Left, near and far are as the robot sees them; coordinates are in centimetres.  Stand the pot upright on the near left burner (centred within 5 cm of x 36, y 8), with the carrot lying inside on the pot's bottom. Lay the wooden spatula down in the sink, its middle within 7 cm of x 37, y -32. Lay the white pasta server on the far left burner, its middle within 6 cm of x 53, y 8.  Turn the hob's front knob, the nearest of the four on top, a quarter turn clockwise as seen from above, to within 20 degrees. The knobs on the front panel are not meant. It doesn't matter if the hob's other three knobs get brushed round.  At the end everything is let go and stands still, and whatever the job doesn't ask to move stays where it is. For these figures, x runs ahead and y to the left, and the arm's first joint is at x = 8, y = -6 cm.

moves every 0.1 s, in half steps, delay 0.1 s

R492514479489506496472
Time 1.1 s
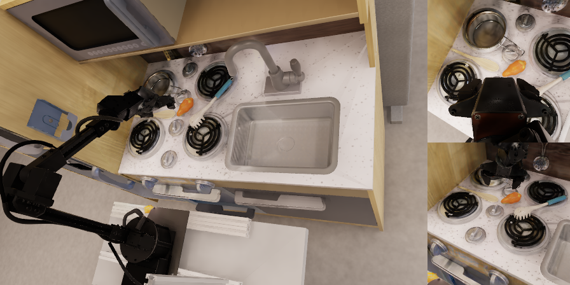C555 R386650357476586544404485477056

R485528455475512494472
R478536445470512490484
R472534445470512490500
R470536442470514488500
R473536441470514488500
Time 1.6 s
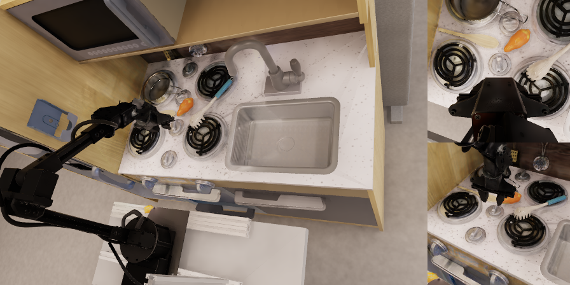C555 R383658345488596525401489495029

R472534443472512489500
R477530448474510490500
R481526460479506493500
R488528471485502495500
R493532477489502496500
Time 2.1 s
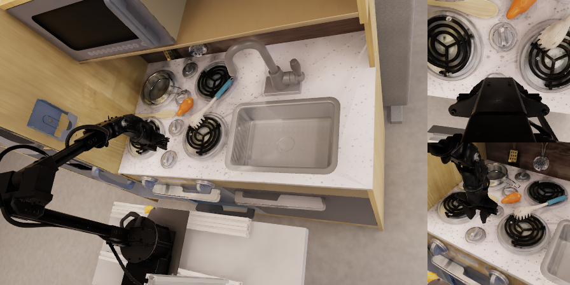C555 R378664335498600509400498507029

R496532480490502497500
R497526484494502498500
R498522487
R499520489494500498500
R499520489494502498500
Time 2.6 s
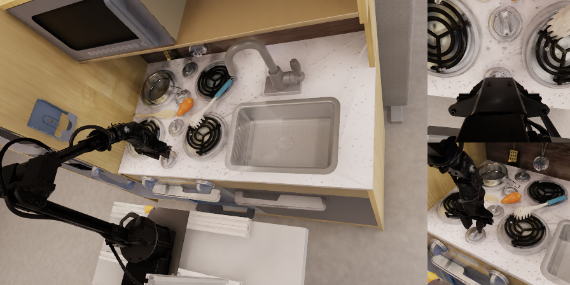C555 R377670332501600503400501508029

R497520489
R498518487494502500500
R499514489
R502508494
R502506494
